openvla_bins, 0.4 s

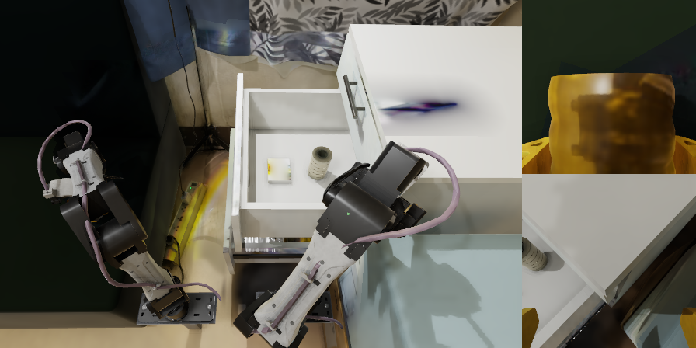R 243 42 601, 50 -3 87, 70 60 -38, 93. L -493 89 867, -44 59 67, -29 -80 52, 71. Camera 1164, 2 -55 -84

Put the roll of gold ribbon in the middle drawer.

128 128 128 128 128 128 254 140 106 99 132 133 138 178
